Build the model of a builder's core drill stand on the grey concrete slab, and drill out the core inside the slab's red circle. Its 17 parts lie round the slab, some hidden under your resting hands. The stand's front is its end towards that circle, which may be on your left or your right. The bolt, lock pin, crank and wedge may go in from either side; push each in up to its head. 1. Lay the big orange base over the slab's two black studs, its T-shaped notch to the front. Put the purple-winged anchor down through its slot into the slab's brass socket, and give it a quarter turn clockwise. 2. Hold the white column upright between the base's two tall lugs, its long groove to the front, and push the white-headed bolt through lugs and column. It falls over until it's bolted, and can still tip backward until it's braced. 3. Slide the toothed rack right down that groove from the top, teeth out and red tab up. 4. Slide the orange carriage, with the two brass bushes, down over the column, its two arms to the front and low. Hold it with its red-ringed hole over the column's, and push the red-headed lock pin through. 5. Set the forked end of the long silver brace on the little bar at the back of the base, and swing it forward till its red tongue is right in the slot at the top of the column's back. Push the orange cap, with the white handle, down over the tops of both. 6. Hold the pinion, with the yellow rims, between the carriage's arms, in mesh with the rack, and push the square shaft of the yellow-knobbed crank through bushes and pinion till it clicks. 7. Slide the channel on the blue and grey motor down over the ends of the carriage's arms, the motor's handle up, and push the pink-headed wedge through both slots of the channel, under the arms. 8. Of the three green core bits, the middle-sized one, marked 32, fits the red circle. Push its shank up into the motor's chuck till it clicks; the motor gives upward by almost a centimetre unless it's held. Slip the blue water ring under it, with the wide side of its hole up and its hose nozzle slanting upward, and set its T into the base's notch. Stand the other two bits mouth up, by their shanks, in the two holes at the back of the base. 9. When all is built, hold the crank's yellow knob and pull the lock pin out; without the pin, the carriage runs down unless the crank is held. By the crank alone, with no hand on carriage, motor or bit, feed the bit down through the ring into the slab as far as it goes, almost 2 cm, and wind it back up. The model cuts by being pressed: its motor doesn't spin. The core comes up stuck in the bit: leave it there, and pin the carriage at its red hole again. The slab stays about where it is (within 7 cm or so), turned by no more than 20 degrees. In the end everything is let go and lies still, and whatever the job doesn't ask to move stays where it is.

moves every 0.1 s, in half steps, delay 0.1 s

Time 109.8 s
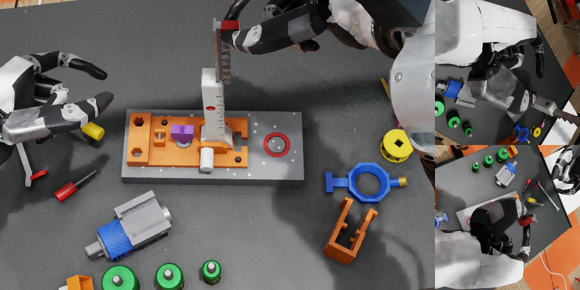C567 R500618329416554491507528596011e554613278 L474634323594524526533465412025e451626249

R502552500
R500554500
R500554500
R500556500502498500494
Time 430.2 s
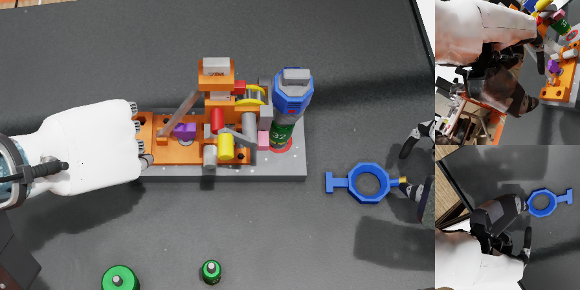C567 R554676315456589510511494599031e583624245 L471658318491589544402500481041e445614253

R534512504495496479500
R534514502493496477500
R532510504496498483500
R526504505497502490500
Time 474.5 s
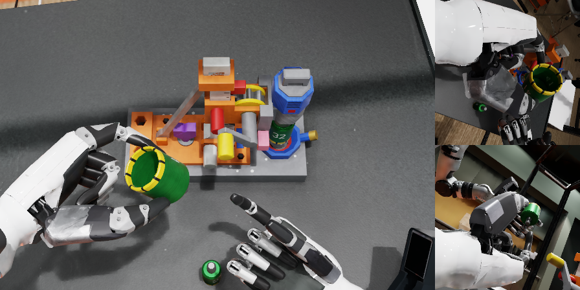C567 R513638295448418524443554561049e561640231 L488635301595528512516487402040e442626226

L474548533497480526490
L473548539499480526490
L472554545498478528490
L470556549498478528490
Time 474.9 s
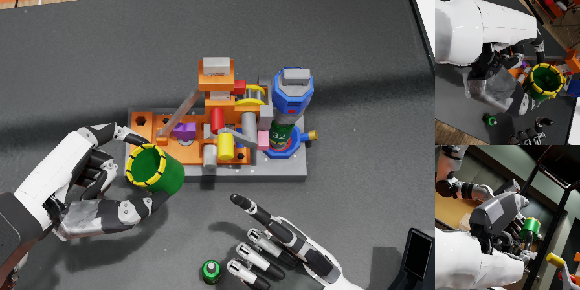C567 R513638295448418524443554561049e561640231 L486644306589541520527488404040e443627228

L467560550499480526490
L466560558499480526490
L466558558499480524490
L466556560499482526490
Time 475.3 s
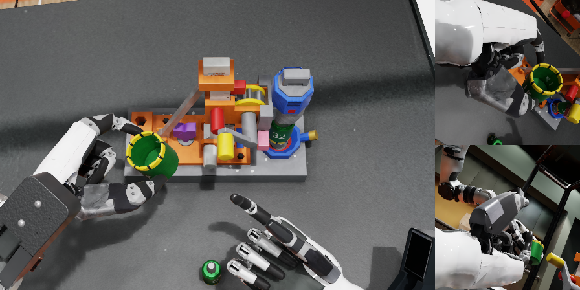C567 R513638295448418524443554561049e561640231 L483654314581553526536490407040e445628234

L464556564499482526490
L466550564499482526490
L466544562499482524490
L468536558501484522490
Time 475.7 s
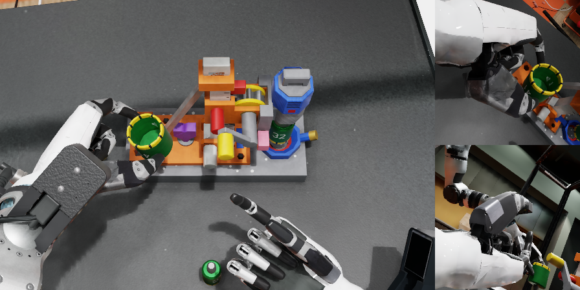C567 R513638295448418524443554561049e561640231 L480663323572563530544493411040e449629241

L467532552501486520490
L471520539502490516490
L473510535502490512490
L478504533503492510490
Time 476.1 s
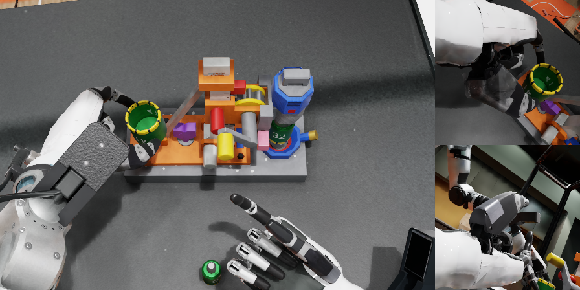C567 R513638295448418524443554561049e561640231 L478669330564569533549495413040e453629248

L480502534503492510490
L480500530503494510490
L481498526505494509490
L483496526505494509490
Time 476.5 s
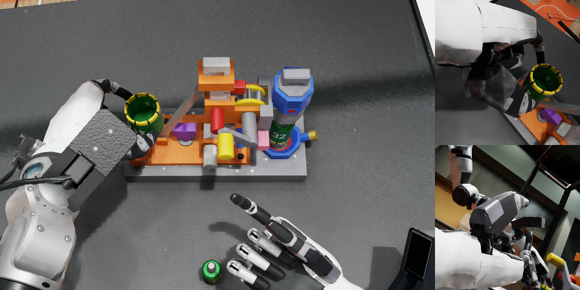C567 R513638295448418524443554561049e561640231 L477671333561571533551496414040e455628250

L483496526505494507490
L482496528505494509490
L483494522505496507490
L486490516503498504490
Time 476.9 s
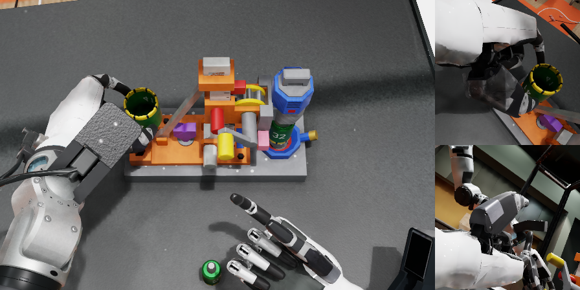C567 R513638295448418524443554561049e561640231 L476672335559573534553497415040e456628252

L486488512503498504490
L489486511505498505490
L489486511505498505490
L489486511506498503490
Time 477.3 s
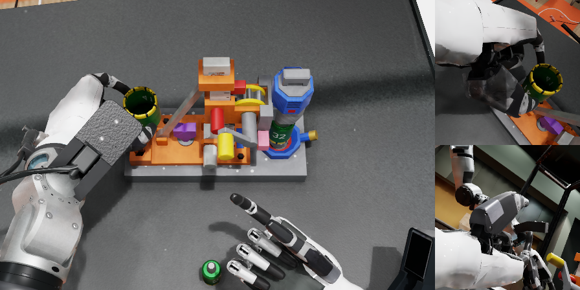C567 R513638295448418524443554561049e561640231 L476672336559573535553498415040e456627253

L489490509
L491492507
L493492507
L495492505
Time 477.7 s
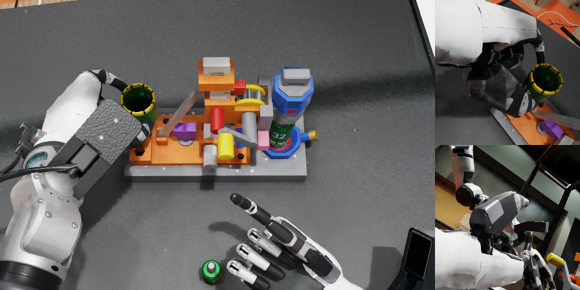C567 R513638295448418524443554561049e561640231 L475671336558573536553500415040e456627253

L498496504
hold
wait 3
L500504500
L498508500498500502490
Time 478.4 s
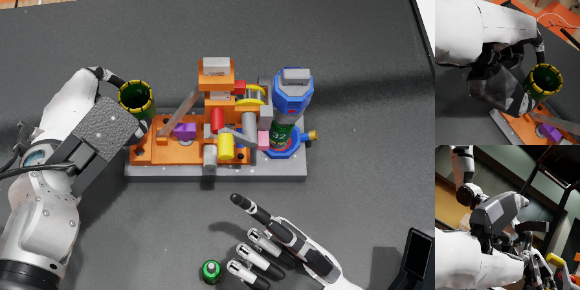C567 R513638295448418524443554561049e561640231 L474671337558573536553500415040e456627253

L498512500
L498514498496500503490
L501512496
L502508496
